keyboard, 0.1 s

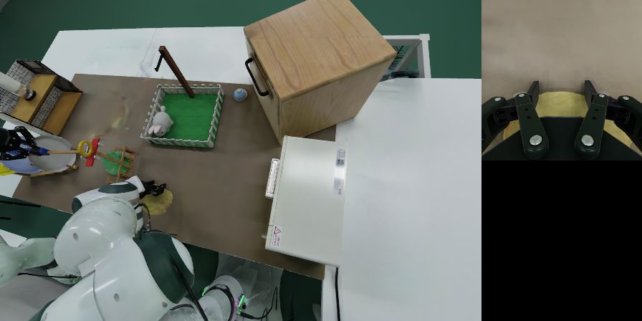R -529 798 198, 13 90 41, 96 0 -29, 60. L -910 556 292, -2 100 0, -8 0 -100, 21. Camera 810, -17 93 34, 98 18 0

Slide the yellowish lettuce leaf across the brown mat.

R> a2 s6 q1 x1 L> x21
